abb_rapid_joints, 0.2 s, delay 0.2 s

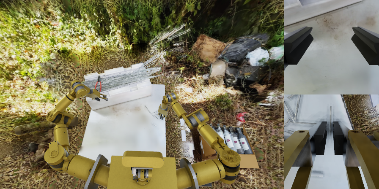R joints -30 91 69 -22 15 80 50, 532 -167 15, 3 -2 -100, -44 -90 0, 10. L joints 9 49 -32 -82 -75 96 -51, 572 369 271, 25 -24 -94, -3 -97 24, 61. Camera -131 -9 1462, 54 3 -84, 3 -100 -1
T_ROB_R: MoveAbsJ [-30.1,90.6,69.0,-22.3,14.9,80.3,50.5], vmax, fine, tool0;
T_ROB_R: g_MoveTo 10.0;
T_ROB_L: MoveAbsJ [8.9,48.6,-32.0,-82.4,-75.4,95.6,-50.9], vmax, fine, tool0;
T_ROB_L: g_MoveTo 61.1;

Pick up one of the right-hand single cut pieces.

T_ROB_R: MoveAbsJ [-30.1,90.6,69.0,-22.3,14.9,80.2,50.5], vmax, fine, tool0;
T_ROB_R: g_MoveTo 0.1;
T_ROB_L: g_MoveTo 62.3;
